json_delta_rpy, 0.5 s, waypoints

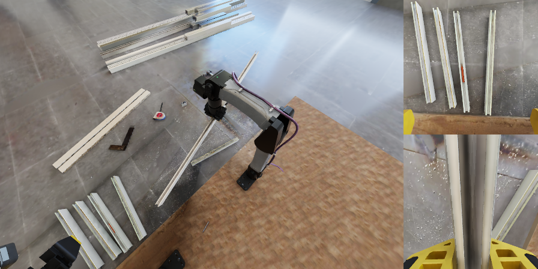R 341 -327 214, 2 -19 -98, -97 -24 2, 18. L 272 356 325, 48 1 -88, 2 -100 0, 93. Camera 128 -32 729, 32 -30 -90, -68 -74 0

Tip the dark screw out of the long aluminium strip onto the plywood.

{"right": {"position": {"x": 46.8, "y": 44.9, "z": -93.0}, "rotation": {"roll": 10.1, "pitch": 1.5, "yaw": -11.7}, "grip": 0.00}, "left": {"position": {"x": -0.1, "y": -0.1, "z": 0.0}}}
